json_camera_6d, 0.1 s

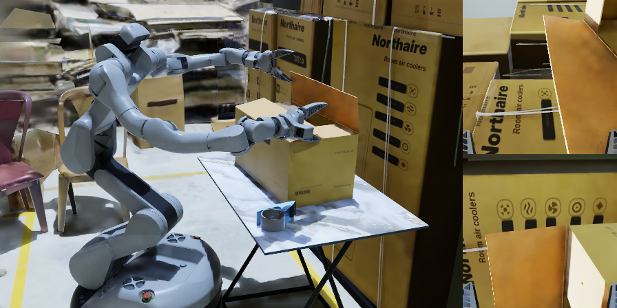R 321 -116 1755, 76 -12 64, -11 94 31, 118. L 270 -397 2225, 74 27 -62, -3 93 37, 119. Camera 825, 0 -94 -34
{"right": {"position": [0.321, -0.116, 1.755], "rotation": [0.640, 0.309, -0.704, -0.114, 0.944, 0.311], "gripper": 0.118}, "left": {"position": [0.270, -0.397, 2.225], "rotation": [-0.673, 0.259, -0.693, -0.025, 0.928, 0.372], "gripper": 0.119}}

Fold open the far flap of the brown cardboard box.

{"right": {"position": [0.320, -0.108, 1.757], "rotation": [0.637, 0.311, -0.705, -0.128, 0.945, 0.301], "gripper": 0.119}, "left": {"position": [0.301, -0.411, 2.232], "rotation": [-0.648, 0.260, -0.716, -0.030, 0.931, 0.365], "gripper": 0.119}}
